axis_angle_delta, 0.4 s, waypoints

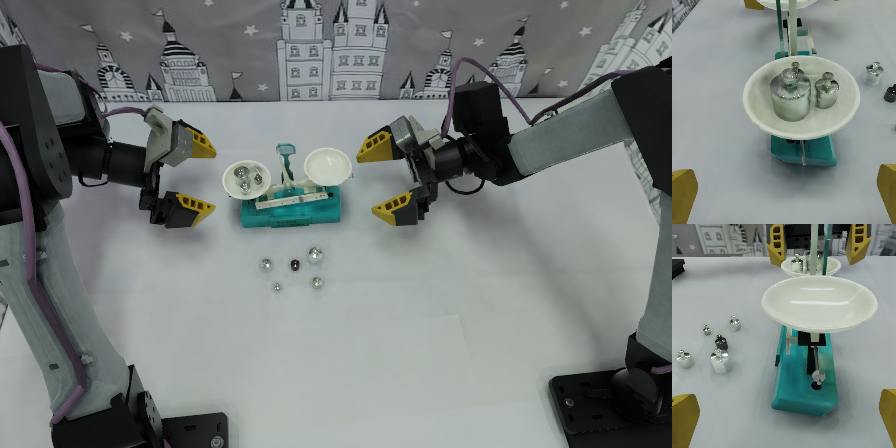R 333 -10 75, -9 97 -24, 100 10 0, 94. L 356 235 75, 1 -91 -42, -100 1 -4, 94. Camera -79 124 653, 51 -11 -85, -11 -99 6

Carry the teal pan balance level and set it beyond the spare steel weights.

right position: 1.0 -0.7 0.3; rotation: -0.42 0.02 -0.91 4.3; gripper: 9.4
left position: -1.2 0.3 0.5; rotation: 0.38 0.92 -0.08 4.9; gripper: 9.4
